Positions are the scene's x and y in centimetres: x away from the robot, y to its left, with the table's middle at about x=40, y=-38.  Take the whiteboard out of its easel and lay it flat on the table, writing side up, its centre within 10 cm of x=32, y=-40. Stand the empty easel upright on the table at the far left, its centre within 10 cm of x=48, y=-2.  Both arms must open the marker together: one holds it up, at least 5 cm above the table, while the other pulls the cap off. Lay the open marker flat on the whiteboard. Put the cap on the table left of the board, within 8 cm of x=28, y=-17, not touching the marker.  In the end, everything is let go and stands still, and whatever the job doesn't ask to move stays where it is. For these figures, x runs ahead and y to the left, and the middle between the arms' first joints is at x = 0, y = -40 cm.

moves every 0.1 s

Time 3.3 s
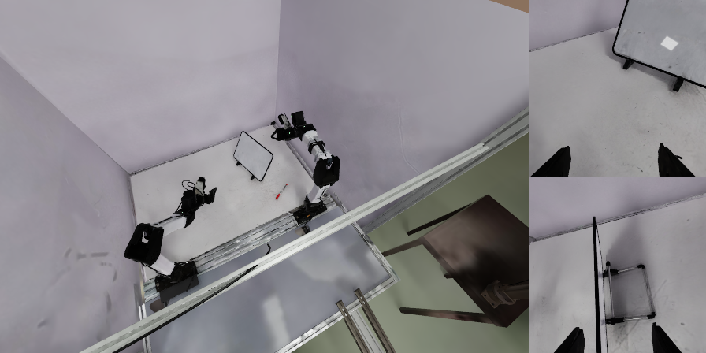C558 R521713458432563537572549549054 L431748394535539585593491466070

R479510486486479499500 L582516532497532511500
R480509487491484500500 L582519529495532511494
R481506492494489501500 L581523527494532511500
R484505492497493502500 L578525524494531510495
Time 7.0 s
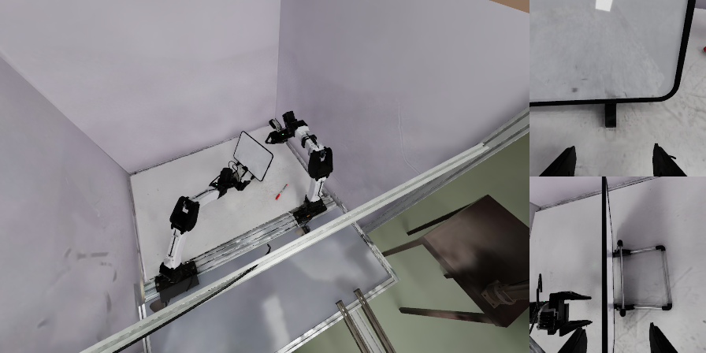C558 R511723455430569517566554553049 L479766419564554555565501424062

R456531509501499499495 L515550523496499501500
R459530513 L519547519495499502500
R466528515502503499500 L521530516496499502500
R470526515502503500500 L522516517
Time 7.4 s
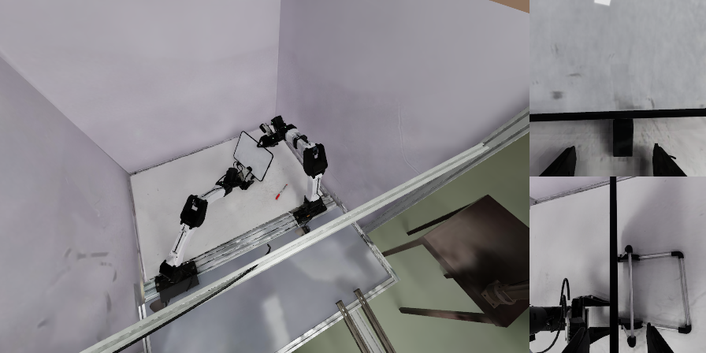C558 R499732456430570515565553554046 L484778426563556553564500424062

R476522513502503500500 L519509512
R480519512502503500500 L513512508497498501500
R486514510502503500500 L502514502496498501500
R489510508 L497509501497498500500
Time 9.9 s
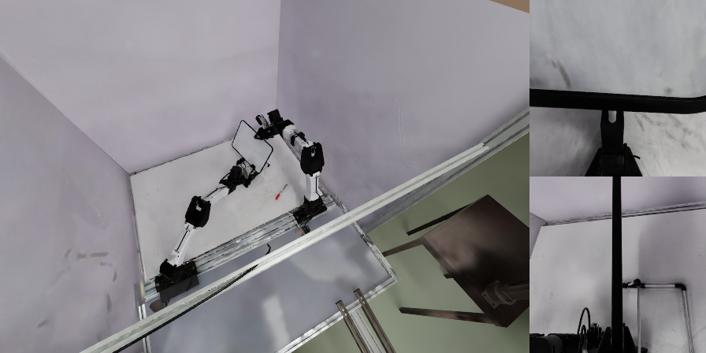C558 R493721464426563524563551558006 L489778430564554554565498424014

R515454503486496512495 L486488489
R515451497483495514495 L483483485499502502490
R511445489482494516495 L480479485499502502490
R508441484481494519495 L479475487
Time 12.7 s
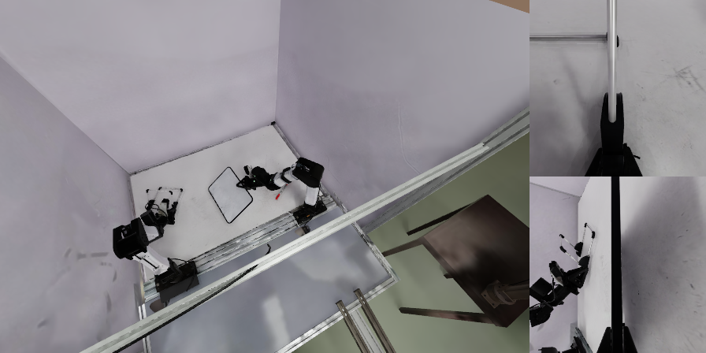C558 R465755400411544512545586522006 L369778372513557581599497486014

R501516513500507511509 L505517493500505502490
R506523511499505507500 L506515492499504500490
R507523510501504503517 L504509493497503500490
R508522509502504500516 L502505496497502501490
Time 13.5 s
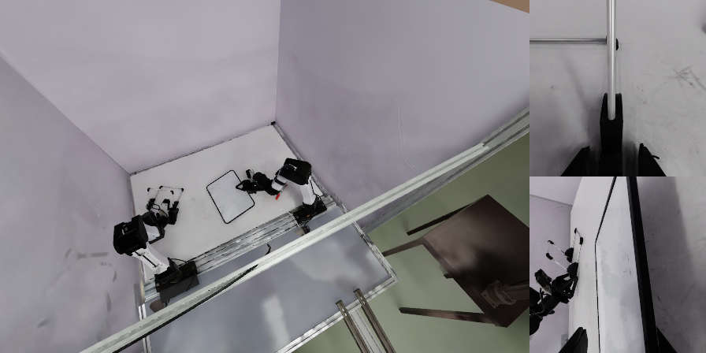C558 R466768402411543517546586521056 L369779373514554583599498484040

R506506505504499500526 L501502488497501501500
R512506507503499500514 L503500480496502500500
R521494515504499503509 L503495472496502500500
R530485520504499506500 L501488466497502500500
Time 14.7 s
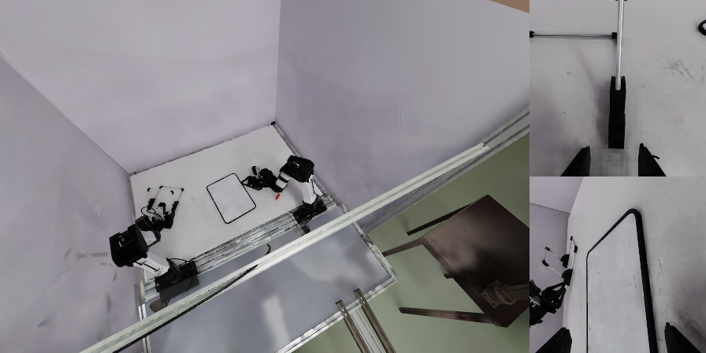C558 R475769410412542520546586523075 L367774365513555583599498486040

R504492497501498502500 L504501493499503501500
R504492498501498502500 L504500494499503502500
R504492497501498502500 L504500494499503502500
R504492497501498502500 L504500494499503502500
R504492497501498502500 L504501494499503502500
R504492498501498502500 L504500494499503502500
R504492498501498502500 L504501494499503501500
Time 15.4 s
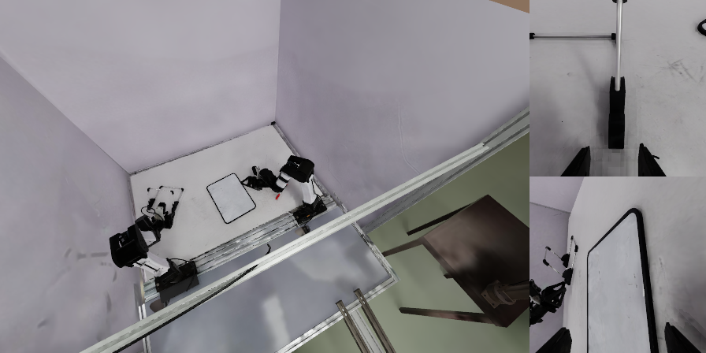C558 R475769410411542519546586523075 L367774365513555583599499486040

R503493498 L504502493499503501500
R504496498 L504503493498503500500
R504497499 L504503493498503500500
R504497499 L503503494
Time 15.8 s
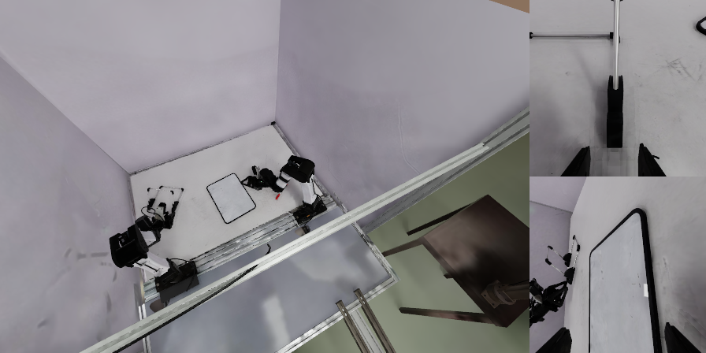C558 R475768410411541519545586524075 L367774365513555582599498485040

R504497499 L503502494
R504497499 L502501495
R504497499 L502501495
R503497500 L502501495
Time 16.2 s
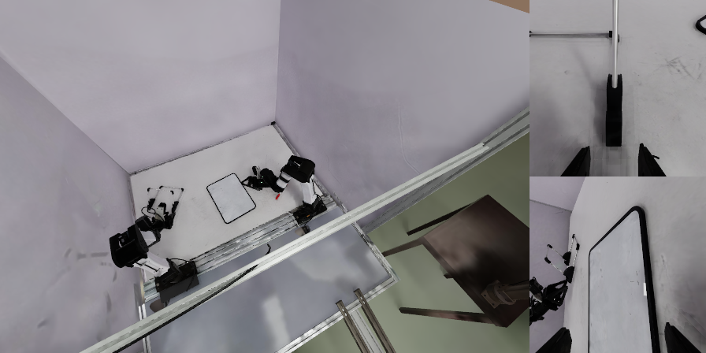C558 R475768409411542518545586524075 L367774365514555582599498485040

R501496500 L502500495
R500497500 L502500495
R500498500 L502500495
R500498500 L502500496
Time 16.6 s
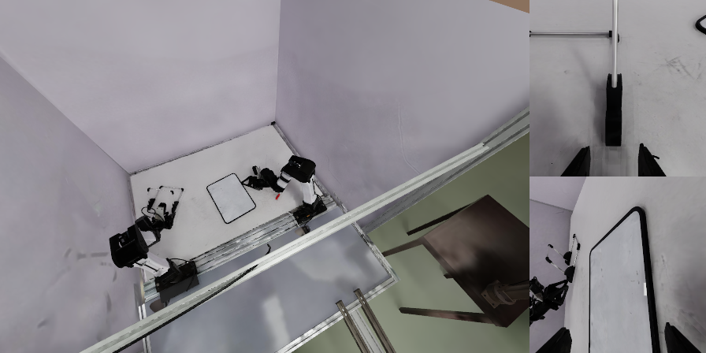C558 R476768409411541518545586524075 L367774365514556582599498485040

R499498500 L502501496
R500498500 L502501496
R500498500 L502501497
R500498500 L502501496
R499497501 L502501496
R499497501 L502501496
R499497501 L502501497
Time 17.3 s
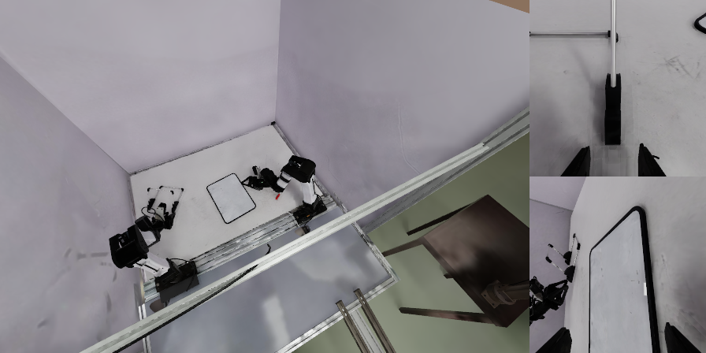C558 R476768409411541518545586524075 L368774364514556582599498484040

R499497501 L502501497
R499498501 L502501497
R499498501 L501501497
R499498501 L501501497
R499498501 L501501497
R499498501 L502501498
R499498501 L502501498
R499498501 L502501498
R504492502 L499488498501501501500
R509486503 L497475498503501502500
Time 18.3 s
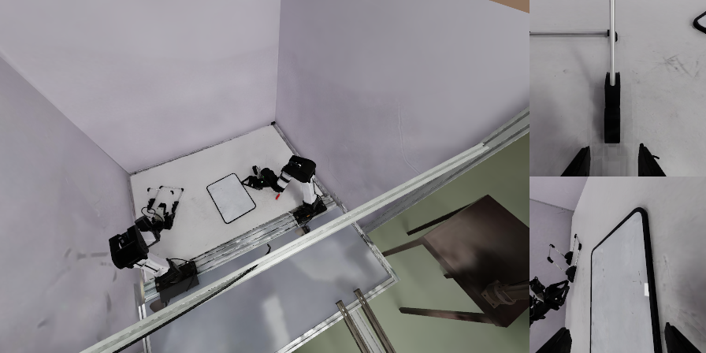C558 R476766410410540518544586525075 L367773364514556582599499484040

R520479505498501498500 L501456494501501500500
R530480504495502493500 L507444492499500497500
R537482505490508486496 L526448495490499489500
R540486507486513480500 L541458499481497482500
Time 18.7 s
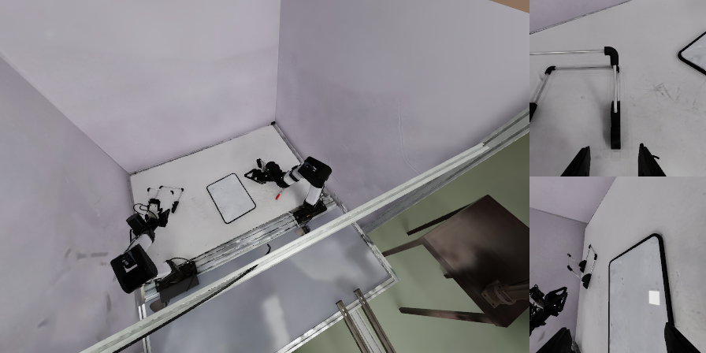C558 R482752413410537523542587524074 L369753364513551585599501484040

R548503500480517472492 L561477502471496473507
R554516499476521467495 L569490501464493468508
R562528495472524462492 L569498499459490466509
R568535492470525460495 L566499499457488467500
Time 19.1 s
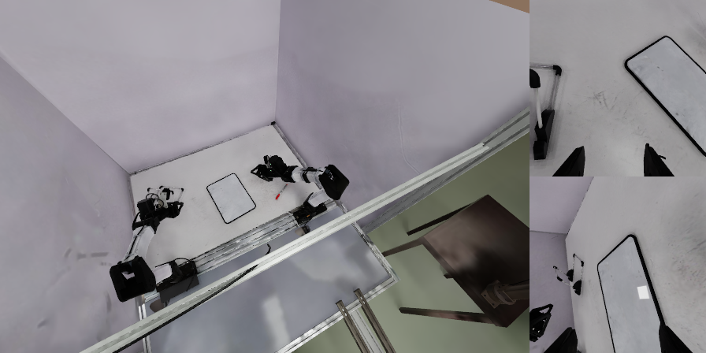C558 R494746414423557529561579505065 L392744367532565569594471484049

R571533491470525459492 L567496501457488467506
R573529489471525460495 L569491501457489467500
R575529487471525458492 L570484501460489469506
R576531484470525457495 L571478503461489469500
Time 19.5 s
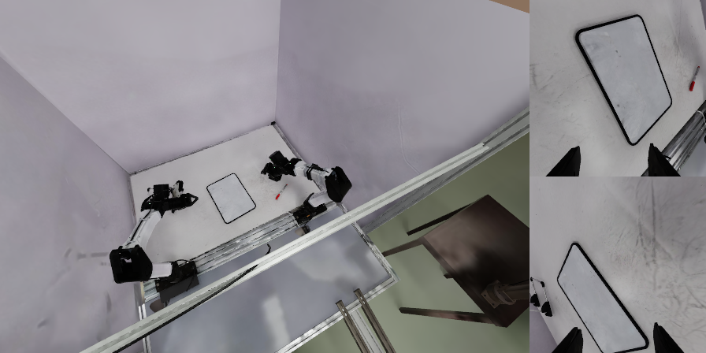C558 R510749413449582526579556475056 L413739371549574546582442505056

R577527483470525457492 L567483504465490472505
R577524482471525458495 L563489505469491475500
R572522481474522462493 L548511503476492484500
R564520481478519466500 L537528503482493491500
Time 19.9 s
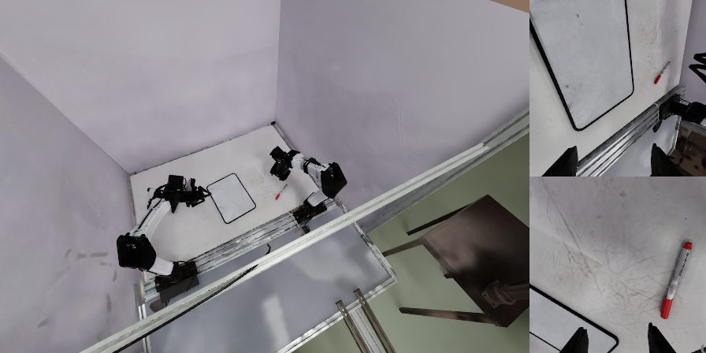C558 R526753412480597513582524448047 L430736372562572531567431526059

R552531480482514472500 L524529504489495496500
R542540479485510477500 L517526506494496499500
R531536483489507483500 L509511506498498499500
R526532485492505486500 L505497507501499499500
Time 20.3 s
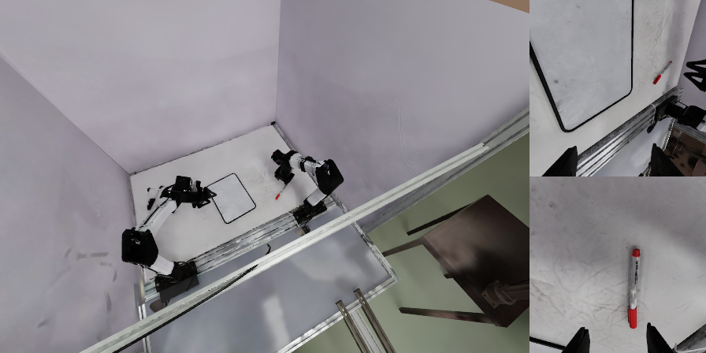C558 R534762408494600502580506441046 L435741373564572528564430533059

R514514492496503491500 L502496506
R508503495498501494500 L502497504
R508501495497501494500 L503497504
R509501494497502493500 L504497504
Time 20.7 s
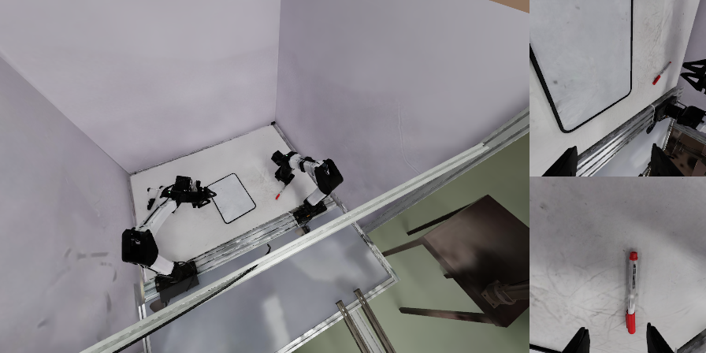C558 R534763408495600502580506440046 L435741373564572529564430533059

R509501494497502493500 L504497504
R509501494497502493500 L504497504
R510501495497502493500 L503497504
R510501495497502493500 L503497504
R510501495497502493500 L503497504
R510501494497502493500 L502497504
R510501494497502493500 L502497504
R509501495497502494500 L502497504
R509501496497502494500 L503497504
R509501496497502494500 L503497504
R508501495497501494500 L502498504
R508501495497501494500 L501499503
R508501495497501494500 L501499503
R509501495497502494500 L501499503
R508501495497501494500 L501499503
R508501495497501494500 L501499503
R508501495497501494500 L502499503
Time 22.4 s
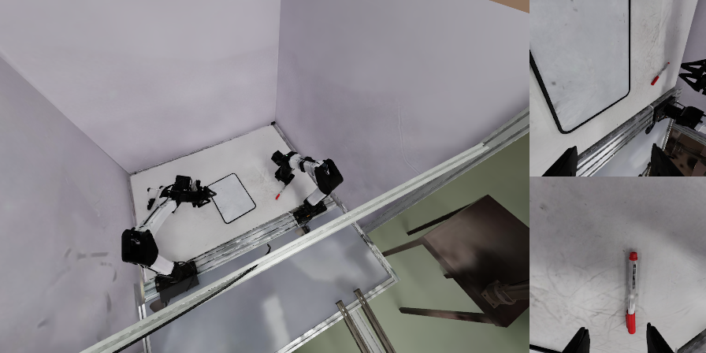C558 R534763408495600502580506440046 L435740374564571529564430532059

R509501495497502494500 L501500502
R509501495497502494500 L501502501
R508502496498501494500 L501503500
R508502496498501494500 L501503500
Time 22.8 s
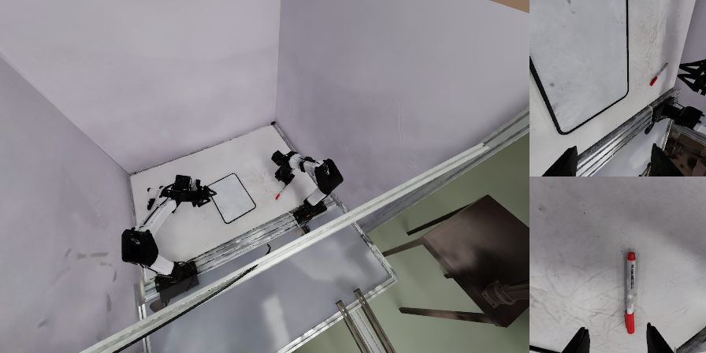C558 R535763408495600502580505440046 L435739374564571530563430532059

R507502496498501495500 L501503500
R507502496497501495500 L501503500
R507502495497501495500 L501503500
R507502496497501495500 L501502500
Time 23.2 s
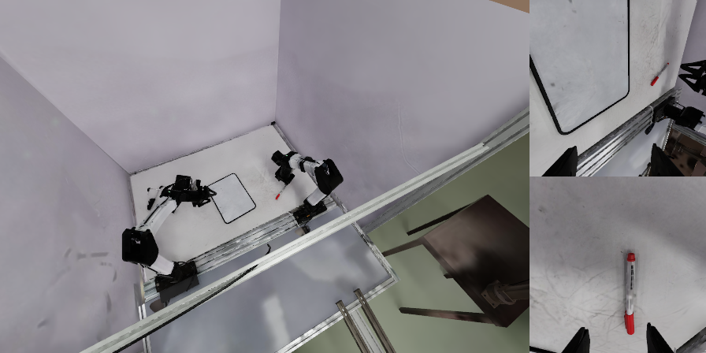C558 R535763408496600502580505440046 L435740374564571529564430532059

R506502496497501495500
R506502496497501495500
R506502495497501495500
R507502495497501495500
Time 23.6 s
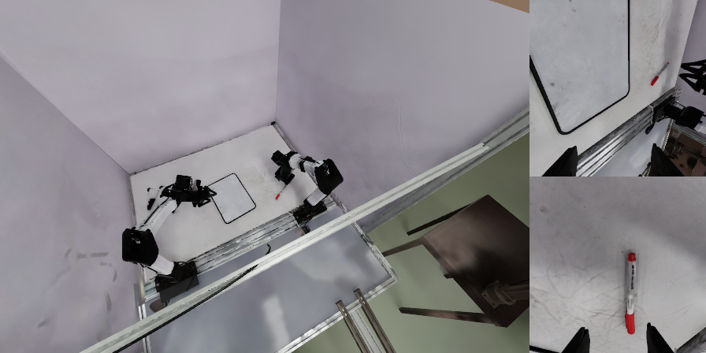C558 R535763409496600502580505440046 L436740374564571529564430532059

R507503495497501495500
R509517490496499494500
R510532486495497493500
R511547484495497493491
R511555484496496493491
R507547491498497496492
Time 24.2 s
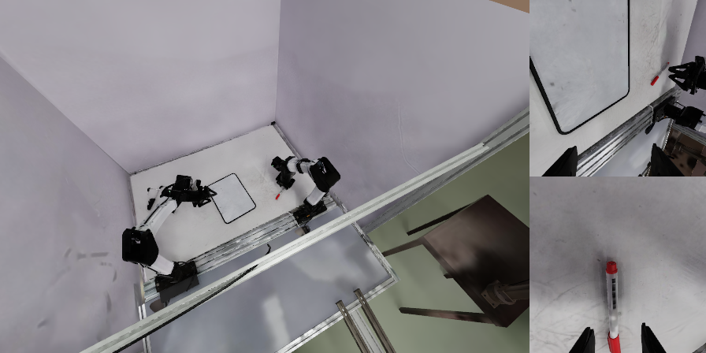C558 R538774404501600497581498441037 L436740374564571529564430532059

R503538497
R501526500
R502520499
R502509500501500498500
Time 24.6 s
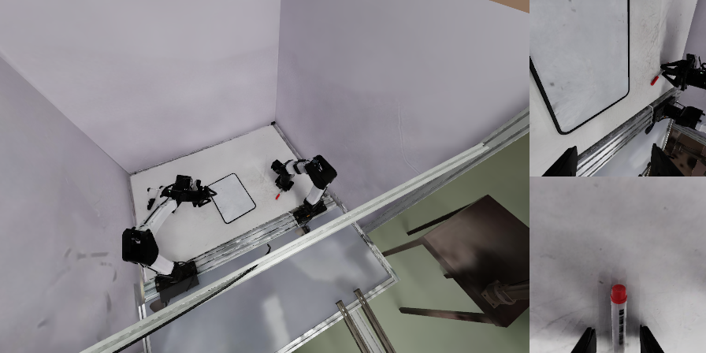C558 R536781405499600499581501441035 L436740374564571529564430532059

R502502501501501499500
R504502500501501498465
R503502500500500498465
R503502500500500498482
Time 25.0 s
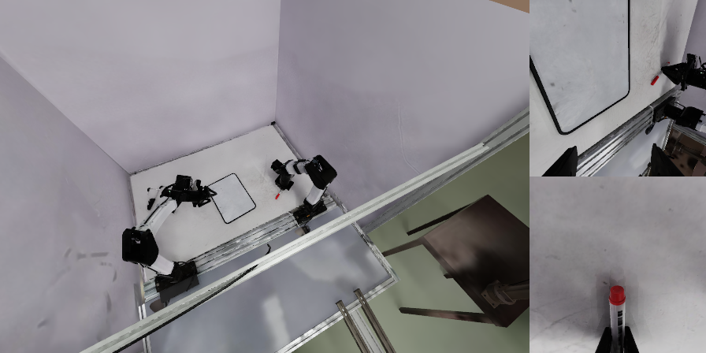C558 R536781406498600500581502441008 L436740374564571529564430532059

R505502498500500497493
R505502498500500497493
R505502498500500497493
R503493501501500498493
R500483503502500499493
R491470501501497502493
R484461497501494504493
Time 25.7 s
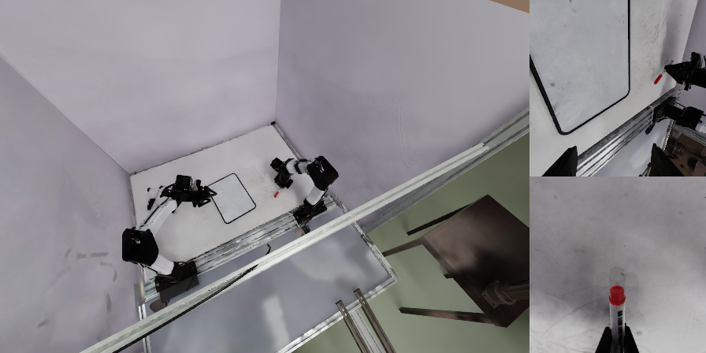C558 R533776408494600504581507442008 L436740374564571529564430532059

R467466490499487507493
R453475483496481509493
R437483481495475512493
R427486481496472515493
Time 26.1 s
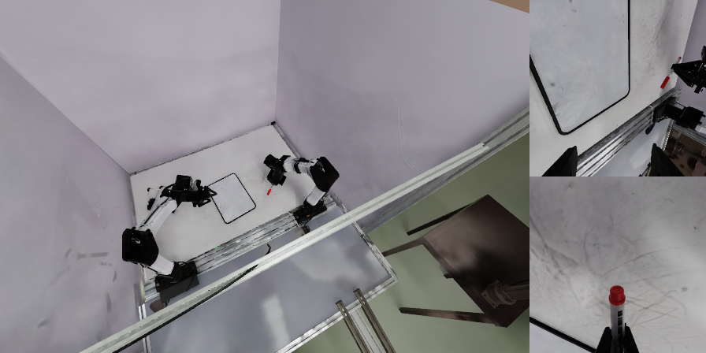C558 R518766407482598504589518458008 L436740374564571529564430532059

R421487482497471518493
R416485484498470521493
R413483486499470523493
R410482487500469524493
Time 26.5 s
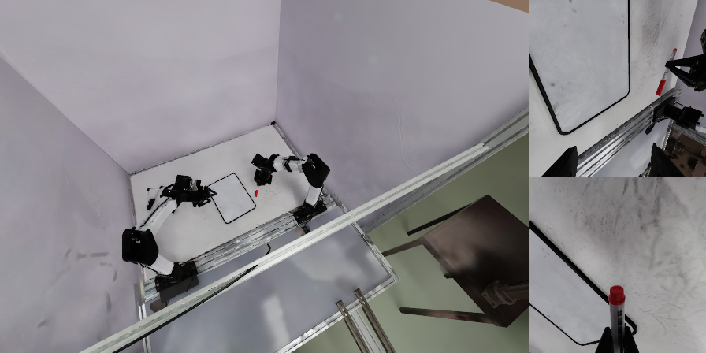C558 R493761404464593497592535483008 L436740374564571529564430532059

R410482485500468525493
R410481484500467525493
R410480484500467526493
R410479483501467526493
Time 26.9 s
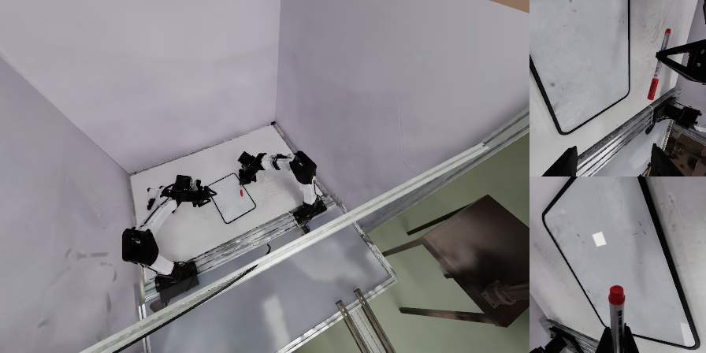C558 R470756402449585487585552506008 L436740374564571529564430532059

R416482480500470524493
R423485477500472521493
R439493475499480513493
R452499475498487507493
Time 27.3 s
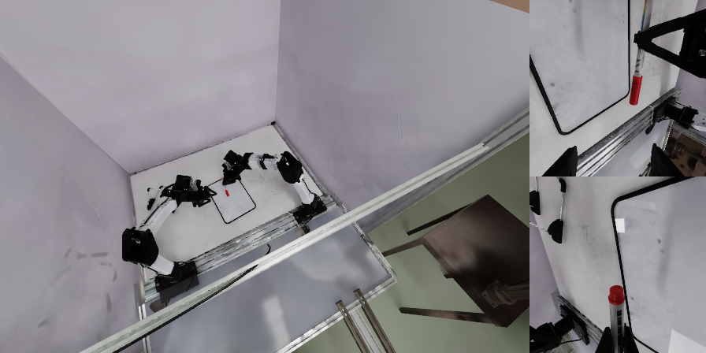C558 R444751399437573475568568527008 L436740374564571529564430532059

R469503478498493502493
R480505483498496500493
R493504489497498499493
R499502494497498500493
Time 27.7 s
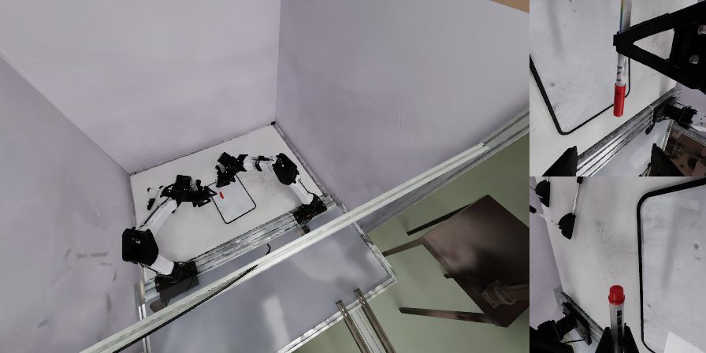C558 R438750395436572472565570531008 L436740374564571529564430532059

R501503496497499499493
R501503495497499499493
R501503494497499499493
R501503495497499499493
R501503495497499499493
R501503495497499499493
R501503494497499499493
R501503495497499499493
R501503495497499499493
R501503496
R501503495
R501503495
R501503495
R501502496
R500497499500500501493 L504508504500500501500
R500491502502501502493 L508516508500500502500
R500495500501500501493 L515522515502501503500
R500500499500500500493 L519525520504502503500
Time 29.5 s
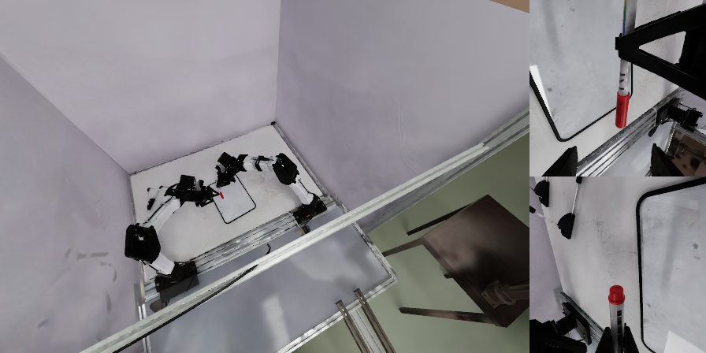C558 R438751395436572472565569531008 L439745376563573528565431532059

L520524520504502502500
L519522520505501501500
L517517517504499501496
L515514515504499500500
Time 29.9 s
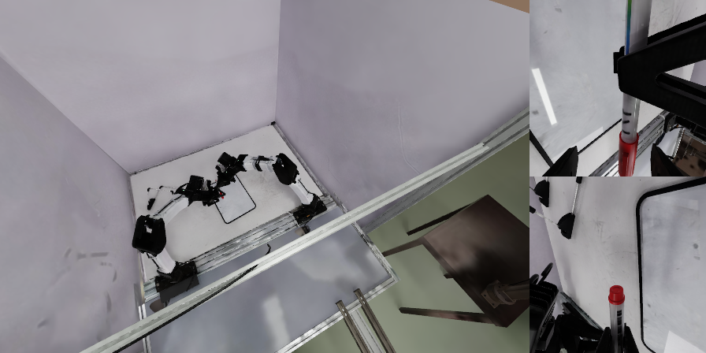C558 R438751395436572472565569531008 L445753380562573527567432529058

L510509511503498500500
L506506509503498500500
L501498506503499499500
L498492503503500499500
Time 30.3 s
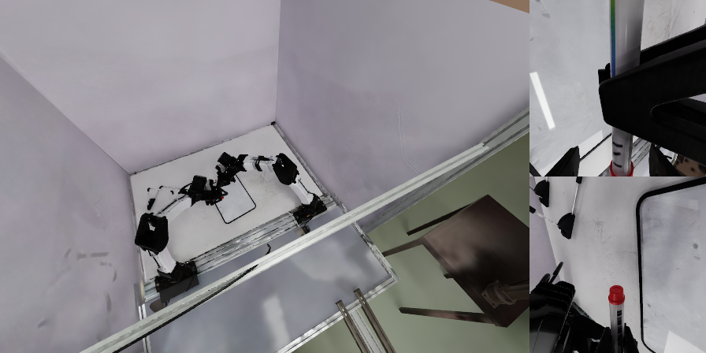C558 R438751395436572472565569531008 L448755382562572529567431528056

L498494500502500499460
L498494500501500499460
L499494499501500499460
L498495499501500500483
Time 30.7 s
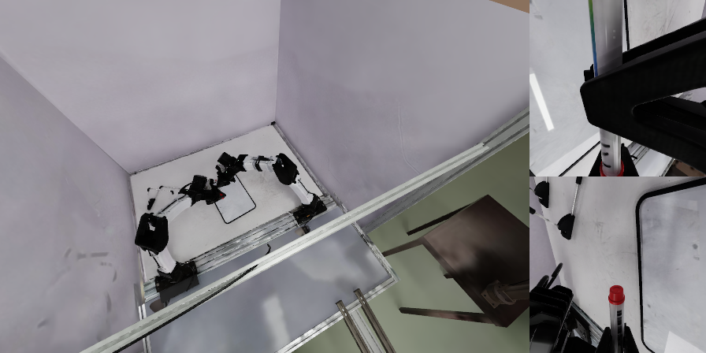C558 R438751395436572473565569531008 L448754383563571530566430527010

L497497497500500500491
L497497497500500500491
L497497497500500500491
R498496508502502502493 L502501489497502500491
R496492517504504503493 L506505482494504499491
R493488527506506505493 L509510474491505498491
R490485533508507507493 L510516468488506498491
R489484540510509507493 L514520462485508497491
R488483548511511508493 L517524456483510497491
R487484555512512509493 L520526450481511496491
R486485560513513509493 L522527447480512496491
